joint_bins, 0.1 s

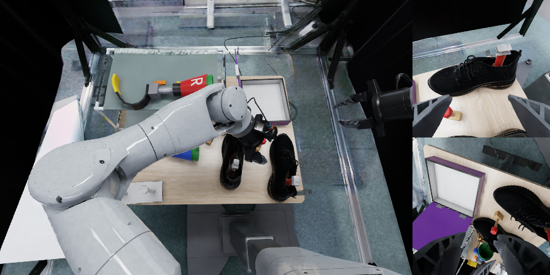R joints 48 -30 -69 -108 -140 5 -39, 411 -201 274, 21 48 -85, -92 -20 -33, 41. L joints 15 -42 7 -101 -38 15 -54, 322 5 201, -24 -62 -75, -95 33 3, 68. Camera 165 202 792, 32 0 -95, -1 -100 0

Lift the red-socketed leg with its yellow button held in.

128 128 128 128 128 128 128 135 126 129 127 128 128 128 127 235
